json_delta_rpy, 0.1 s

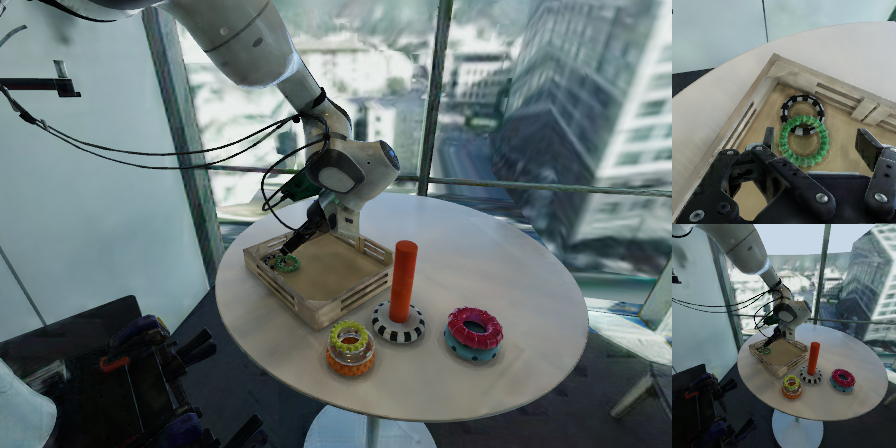R 544 161 73, -33 60 -73, 87 48 0, 79. Camera 207 -444 489, 55 69 -47, 78 -62 0

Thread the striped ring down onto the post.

{"arm": {"position": {"x": 0.1, "y": -0.4, "z": 0.1}, "rotation": {"roll": -0.1, "pitch": 0.0, "yaw": -0.1}}}
